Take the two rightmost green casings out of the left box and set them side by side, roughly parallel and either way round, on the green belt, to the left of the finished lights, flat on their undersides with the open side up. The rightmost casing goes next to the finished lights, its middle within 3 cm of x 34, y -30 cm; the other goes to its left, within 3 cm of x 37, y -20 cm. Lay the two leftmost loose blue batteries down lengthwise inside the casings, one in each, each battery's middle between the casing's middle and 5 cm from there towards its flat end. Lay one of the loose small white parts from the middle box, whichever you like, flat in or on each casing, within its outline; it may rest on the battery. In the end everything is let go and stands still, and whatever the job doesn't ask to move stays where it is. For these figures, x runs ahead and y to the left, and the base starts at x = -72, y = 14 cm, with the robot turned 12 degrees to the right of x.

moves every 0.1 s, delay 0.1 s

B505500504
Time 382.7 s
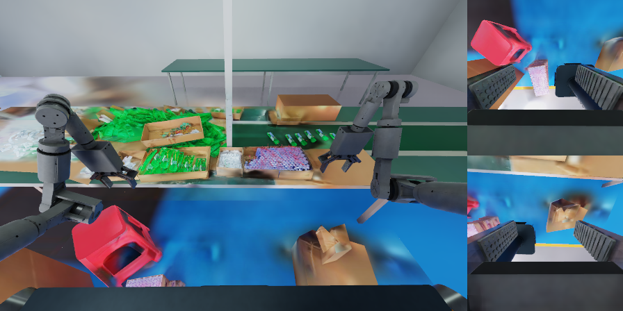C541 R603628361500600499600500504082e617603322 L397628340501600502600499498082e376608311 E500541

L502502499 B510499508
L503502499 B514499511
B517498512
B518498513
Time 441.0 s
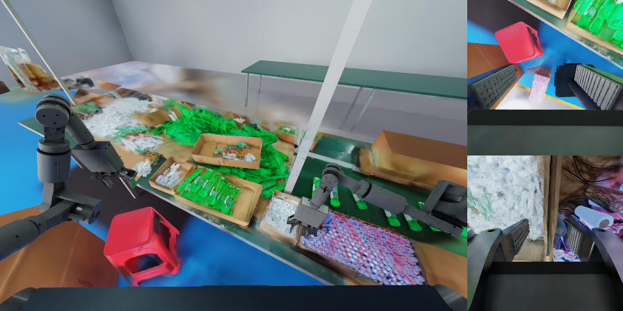C541 R567684326492599491590504456052e640604302 L392623342501600502600499499081e371603312 E500541

R504499509
R504500509
R503500509
R502500504e502494505
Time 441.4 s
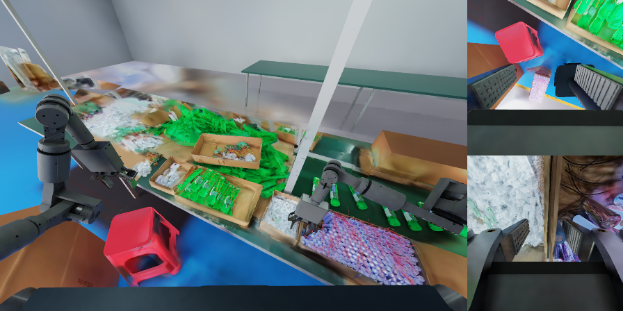C541 R569684329492599491590503456052e640603303 L392623342501600502600499499081e371603312 E500541

Re502495504
hold
hold
hold
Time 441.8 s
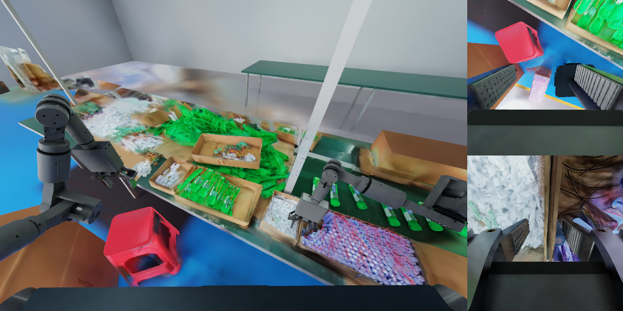C541 R570684330492599492590504456052e641601304 L392623342501600502600499499081e371603312 E500541

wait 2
R504500498
R507500496
R507494497
R506487497
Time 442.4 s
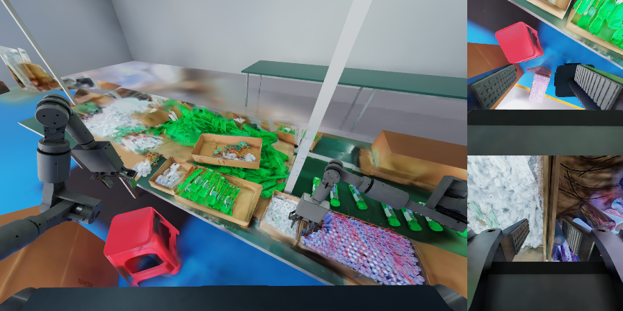C541 R570683330491599493590505456052e642600304 L392623342501600502600499499081e371603312 E500541

R503475499
R501465500500499499500
R501473500501487499500
R502484499501476499500
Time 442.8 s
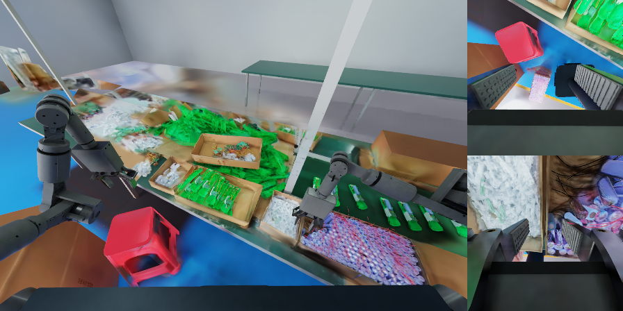C541 R571672329491599492592505460052e644596307 L392623342501600502600499499081e371603312 E500541

R503490498500473499492
R502493498500471499492
R502494498500470498491
R502495497500470499500
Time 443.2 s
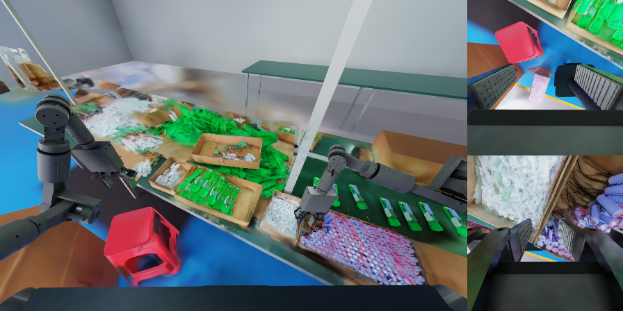C541 R571667329497599490600504502042e643590313 L392623342501600502600499499081e371603312 E500541

R502496497500470499494
R502497497500470498495
R501498498500470499493
R501499497500470499500
